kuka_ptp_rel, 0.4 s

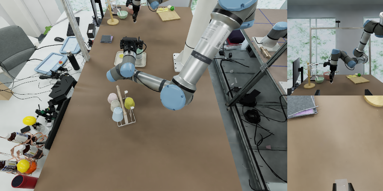R joints 55 -77 109 -90 115 59, 532 -438 189, 14 -10 -99, -24 -97 6, 24. L joints -60 -119 -75 -230 -126 -49, 487 243 433, -1 -100 0, -100 1 0, 83. Camera 387 1109 1013, 2 -57 -82, -100 -4 1

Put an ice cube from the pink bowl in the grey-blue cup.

R: PTP_REL {A1 -6.12, A2 10.63, A3 -3.03, A4 -5.63, A5 -0.08, A6 1.71}
R: GRIP(0.2)
L: GRIP(82.3)
